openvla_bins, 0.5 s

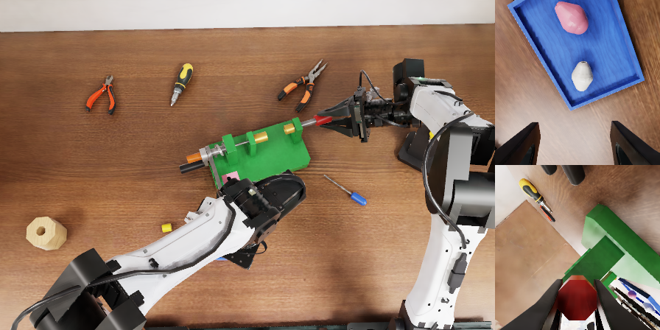R 169 -101 896, -91 5 42, 24 88 41, 22. L -12 151 796, -7 35 93, 44 -83 35, 49. Camera 883, -1 -36 -93

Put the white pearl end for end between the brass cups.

128 128 128 128 128 128 23 127 132 140 136 119 142 133
